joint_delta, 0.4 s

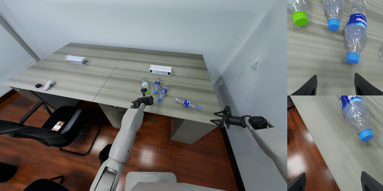R joints 18 -47 -11 95 -17 -18 56, 493 -442 113, 51 58 -64, 75 -67 -1, 69. L joints 9 5 -17 -91 39 44 -11, 664 19 105, 70 -43 -57, -20 -89 42, 47. Torso joints -275. Base. Camera 157 62 766, 64 2 -77, 2 -100 -1

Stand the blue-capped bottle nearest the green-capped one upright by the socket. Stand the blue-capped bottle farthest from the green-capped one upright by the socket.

R500500500500500500500501 L500500500500500500500501 B520501496
